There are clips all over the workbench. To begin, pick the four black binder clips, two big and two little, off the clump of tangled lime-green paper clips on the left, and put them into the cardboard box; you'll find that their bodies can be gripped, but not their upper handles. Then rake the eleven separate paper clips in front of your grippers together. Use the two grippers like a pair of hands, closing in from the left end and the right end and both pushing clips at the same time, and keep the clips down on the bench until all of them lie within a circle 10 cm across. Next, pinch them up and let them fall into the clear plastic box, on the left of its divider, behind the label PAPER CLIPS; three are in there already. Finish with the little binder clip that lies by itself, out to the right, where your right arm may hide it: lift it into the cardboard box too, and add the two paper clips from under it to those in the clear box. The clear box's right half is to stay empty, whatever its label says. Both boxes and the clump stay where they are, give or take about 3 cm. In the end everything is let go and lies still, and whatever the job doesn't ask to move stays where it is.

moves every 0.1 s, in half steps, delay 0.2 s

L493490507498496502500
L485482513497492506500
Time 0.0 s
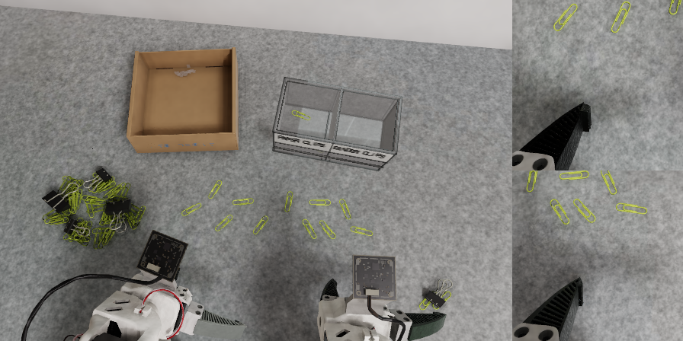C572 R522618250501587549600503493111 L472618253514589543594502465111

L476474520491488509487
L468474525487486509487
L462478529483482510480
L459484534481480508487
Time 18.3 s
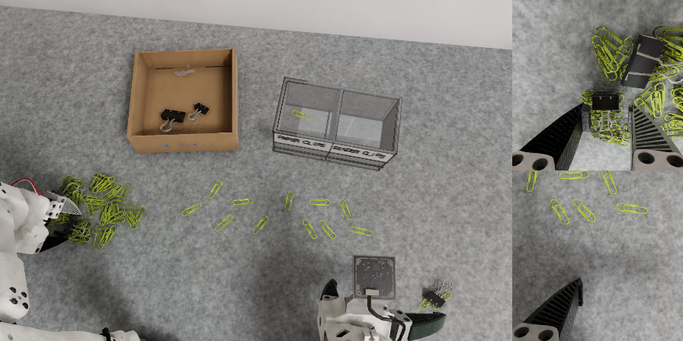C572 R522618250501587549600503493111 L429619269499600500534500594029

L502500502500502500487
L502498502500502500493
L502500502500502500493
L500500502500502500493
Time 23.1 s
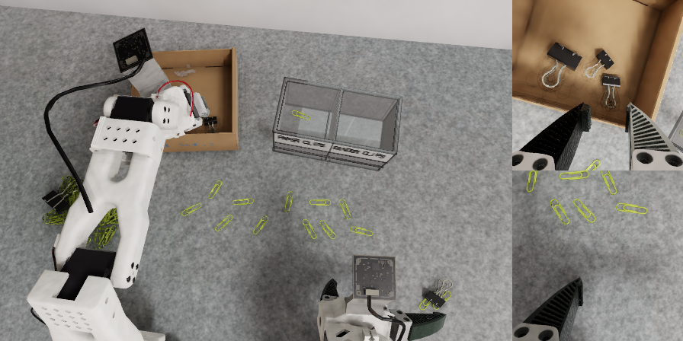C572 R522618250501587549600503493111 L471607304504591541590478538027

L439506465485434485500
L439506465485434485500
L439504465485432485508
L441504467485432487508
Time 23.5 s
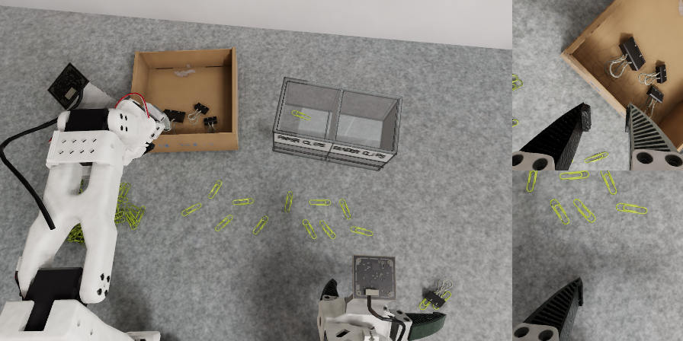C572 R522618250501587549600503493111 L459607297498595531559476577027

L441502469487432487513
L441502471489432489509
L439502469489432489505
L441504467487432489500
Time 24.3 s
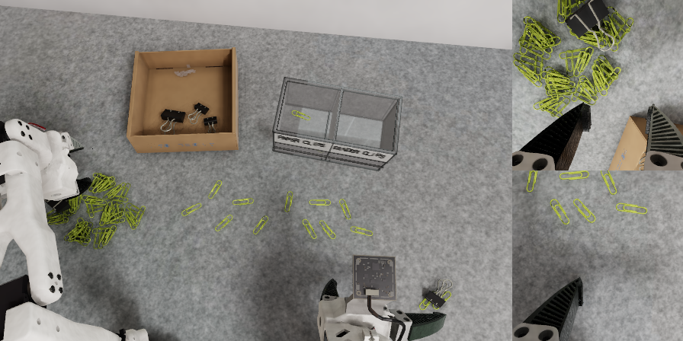C572 R522618250501587549600503493111 L435608284495599510464489593042

L452510474489444493500
L462518481491456495500
L479526488494476497500
L489530493498492498500
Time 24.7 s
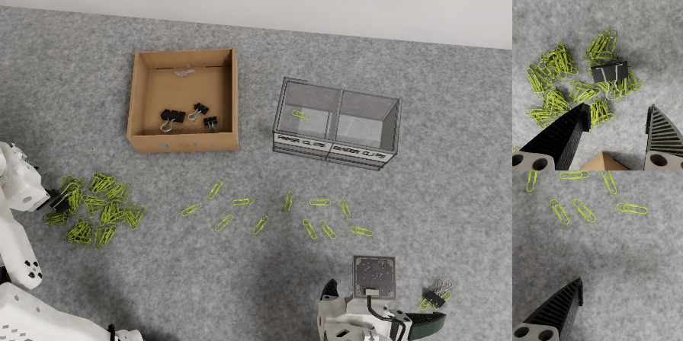C572 R522618250501587549600503493111 L425609279498600501429498570042

L498520496
L499512494
L498506496
L498506496
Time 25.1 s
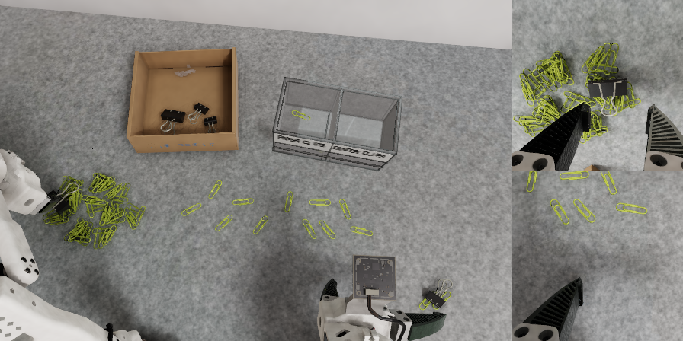C572 R522618250501587549600503493111 L424612278499600501425499566042

L498506496
L498506496
L498504496
hold
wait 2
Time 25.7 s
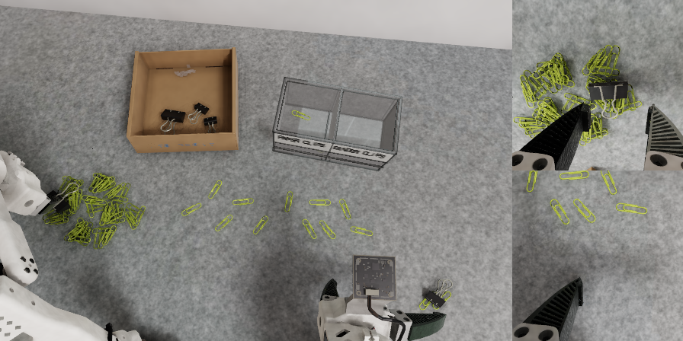C572 R522618250501587549600503493111 L423613278499600500424500565042

hold
L506504503502498502500
L510508505
L512520501500498500500
L510530501500498500500
L510528499
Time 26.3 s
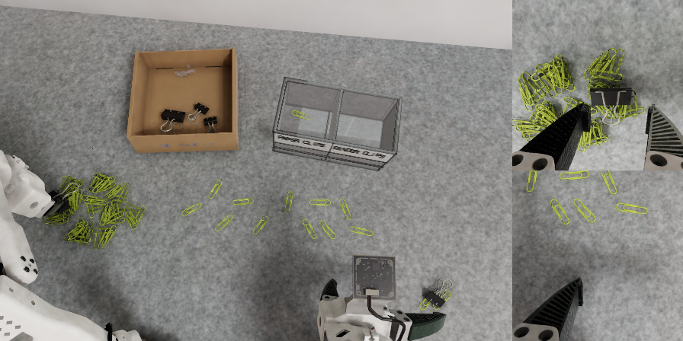C572 R522618250501587549600503493111 L424615277500600499422500563042

L506520499
L504508502500500500482
L504504502498500498482
L504502502498502498487
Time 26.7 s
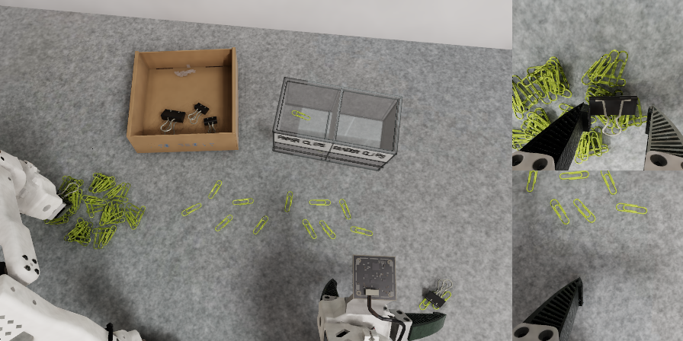C572 R522618250501587549600503493111 L424619278499600500421499562039

L504502502500502500493
L506502499500502500493
L506502501498502498493
L504502502
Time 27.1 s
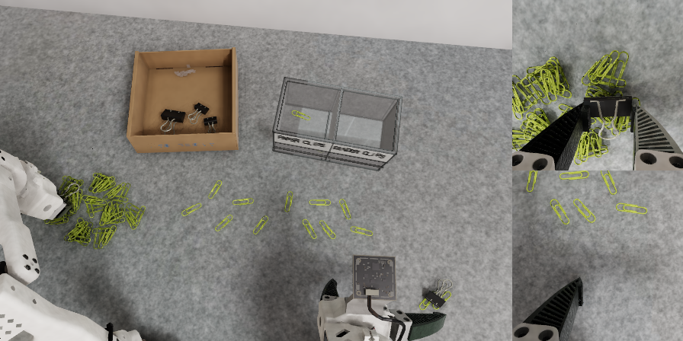C572 R522618250501587549600503493111 L424619278499600500421499561031

hold
L504502500
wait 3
L500482502502500502490
L498462504
L498458504504502504490
L495460509509502505490
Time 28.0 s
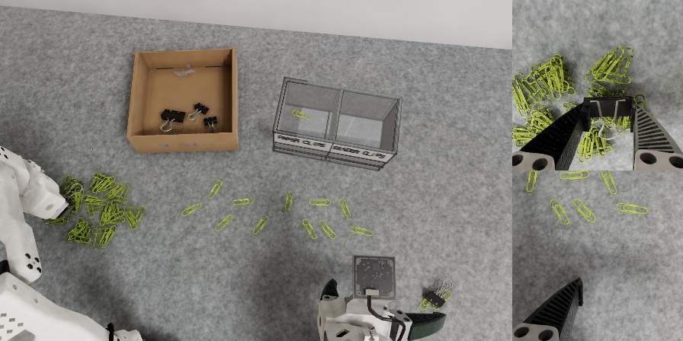C572 R522618250501587549600503493111 L426619277501600497422502562031

L513456511506526503490
L530452517506550503490
L542464518506566501490
L544478516504572502490
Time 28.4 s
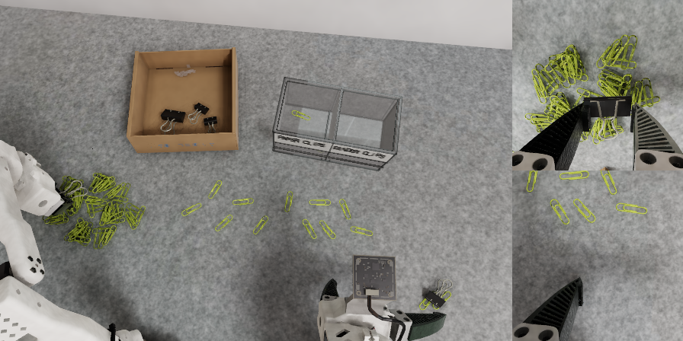C572 R522618250501587549600503493111 L429613278502600496430504571031

L546482518506574501490
L548482518506576501490
L546484518504576500490
L546488516502574500490
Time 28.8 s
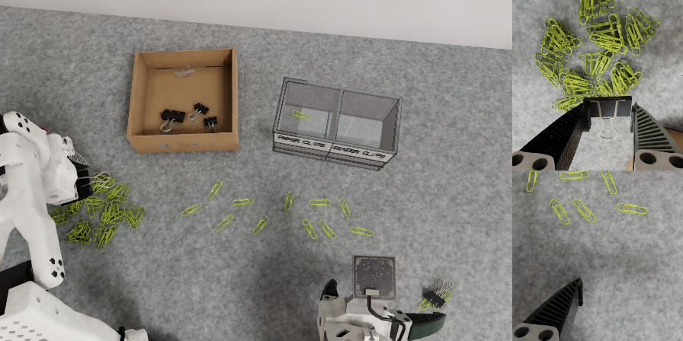C572 R522618250501587549600503493111 L439609282500600498477502597031

L546486520506574499490
L546486520504576500490
L546484522508576499490
L546484522510574501490
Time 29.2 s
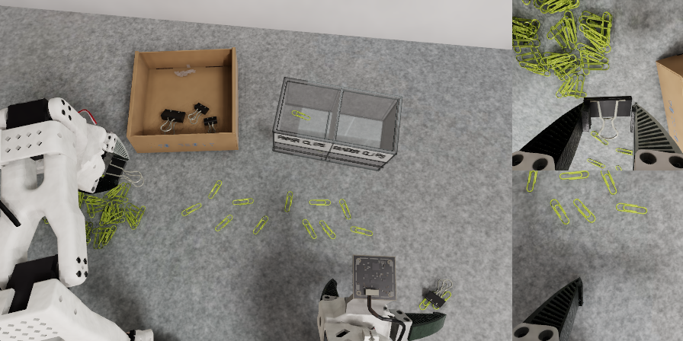C572 R522618250501587549600503493111 L450608285500600497533503594031

L546484526516574503490
L547486532522574502490
L542486542530564503490
L535486551534552503490
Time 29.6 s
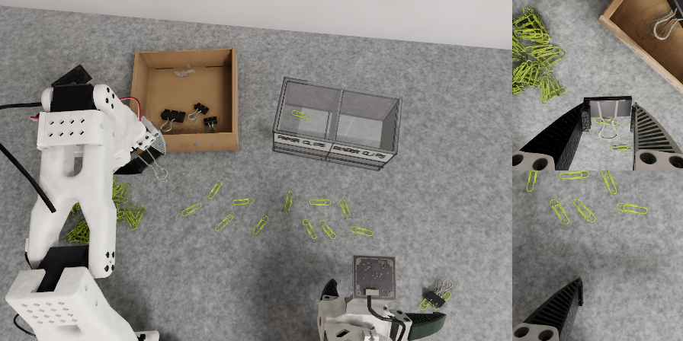C572 R522618250501587549600503493111 L460606289500600502579499561031

L521488560540532502490
L514490567546516500490
L506496566544506498490
L504504564542500498490
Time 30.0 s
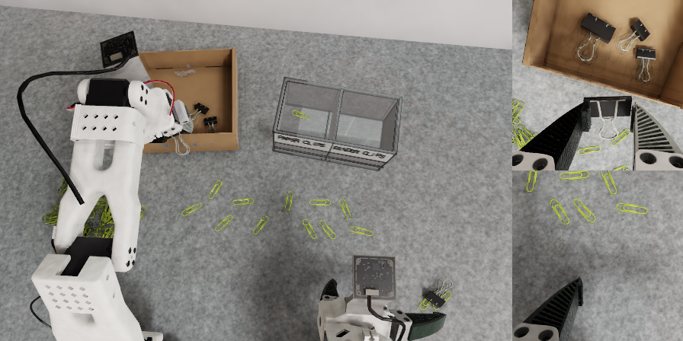C572 R522618250501587549600503493111 L467606300502597526594490532031

L500526540520498498490
L497542514500500500490
L497542506
L497522508502498500490
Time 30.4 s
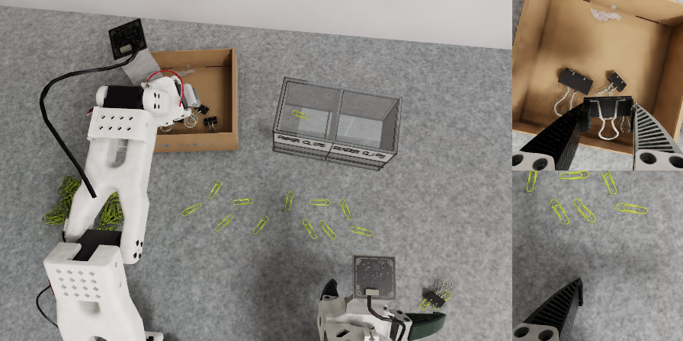C572 R522618250501587549600503493111 L468611309503591542595484528031

L496508504502498500514
L496500502502500500510
L497488506506500499507
L497490506
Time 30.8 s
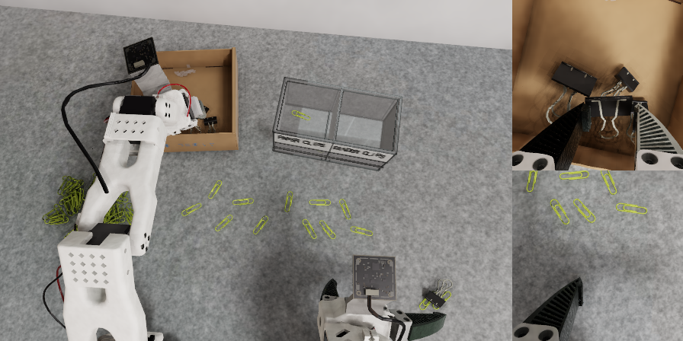C572 R522618250501587549600503493111 L468618310503592540595485528036

L497490506
L497486506
L496492504
L496492504
L496494502
L498496502
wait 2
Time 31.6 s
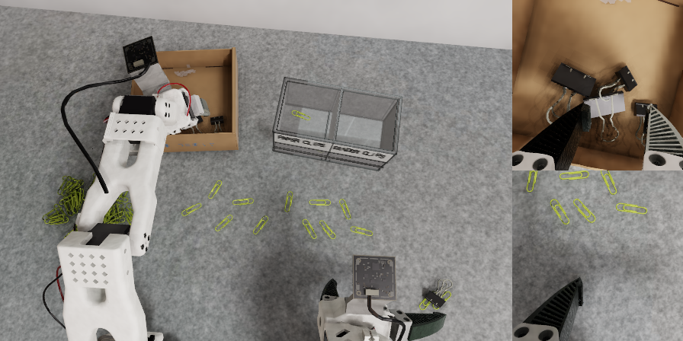C572 R522618250501587549600503493111 L468617310503591540595485528040

hold
R505494514505492491493 L499486494
R512488527511484485493 L499472486498500500500
R520484542516476474481 L492468481502492496500
R523480552519470468485 L486474479505484493500
R524484548517472468479 L486482479511476489500
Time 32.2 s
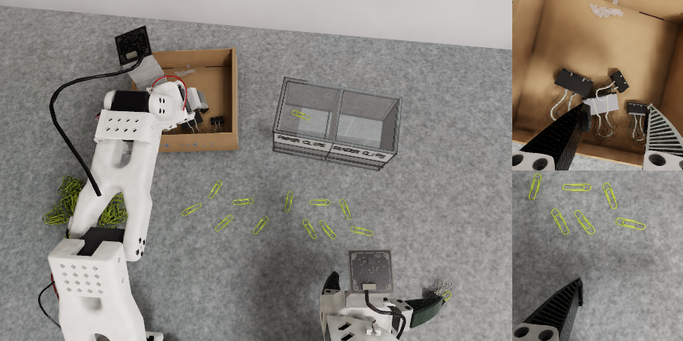C572 R523616254503584554600496501103 L468612309503590544595484527040

R524488542513476469487 L488492477511472485500
R519492532510482475492 L490502473513470483493
R516494525508488479500 L490502475516468480493
R518494524508488479486 L490508477510472481495
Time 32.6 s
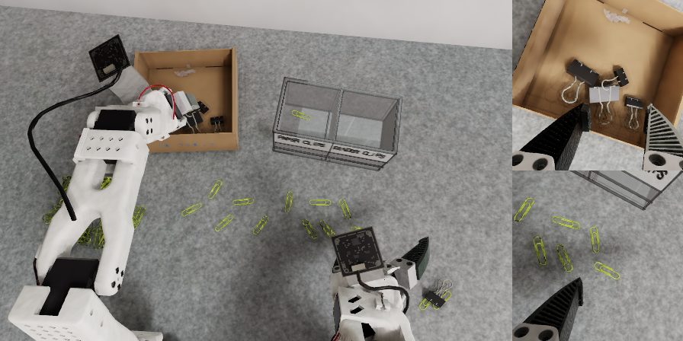C572 R527614263509576564594473519081 L467607306503585553588473539039

R521494528510486475486 L490508481509476485500
R523496528509484471481 L490506483511478483500
R522498526507486471489 L490508483513476483500
R520500520506488475493 L490512479516470474490
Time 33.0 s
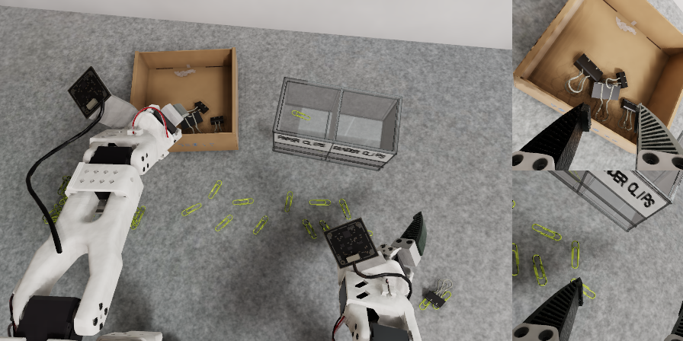C572 R531613269514570570586456527067 L465606303502577563575457550034

R518500517506490477500 L488512475521466468490
R520502518505488471484 L488516473521466466494
R524504520507486465484 L487520471519468466500
R524504516507490469482 L487526471517472468492
